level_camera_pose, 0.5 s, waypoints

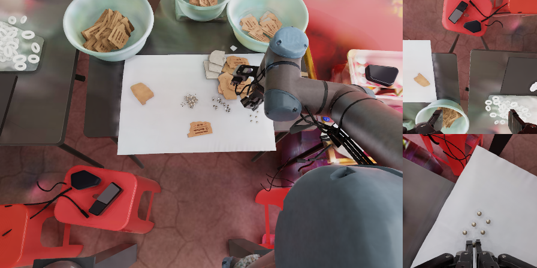R 205 723 349, -1 100 0, -87 -1 -48, 6. L -423 350 182, -4 89 45, -100 -1 -6, 87. Camera 768, 4 95 32, 100 -4 0
R551681337499600500413499452006 L394588296496589545400499494087

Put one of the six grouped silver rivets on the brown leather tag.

R532680333499600500449500414000
